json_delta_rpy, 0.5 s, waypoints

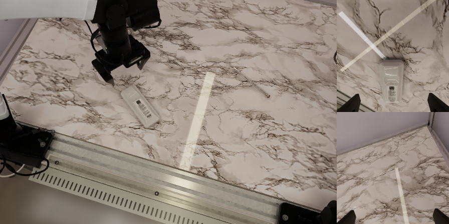R 364 -372 209, 82 4 -57, -13 -96 -25, 94. L 229 160 92, -7 -7 -100, 80 -60 -1, 83. Camera -101 -39 701, 39 9 -92, 28 -96 2

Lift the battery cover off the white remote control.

{"right": {"position": {"x": 0.0, "y": 0.0, "z": 0.1}}, "left": {"position": {"x": -14.6, "y": -7.1, "z": -75.7}, "rotation": {"roll": -11.2, "pitch": 8.8, "yaw": -1.0}}}
